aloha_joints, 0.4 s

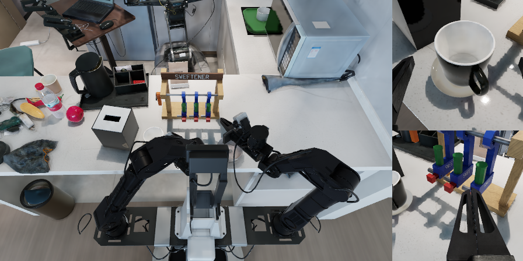R joints 41 92 -28 -56 -7 0, 310 -79 232, 80 58 -14, 58 -81 0, 0. L joints -62 127 -81 76 71 -127, 276 155 137, 73 62 -29, 66 -75 3, 101. Camera -172 32 904, 55 -2 -84, -1 -100 1
[-1.080, 2.215, -1.416, 1.330, 1.237, -2.215, 1.00, 0.720, 1.600, -0.490, -0.986, -0.120, -0.006, 0.00]

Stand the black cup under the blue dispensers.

[-1.094, 2.251, -1.391, 1.306, 1.223, -2.234, 1.00, 0.720, 1.600, -0.490, -0.986, -0.120, -0.006, 0.00]
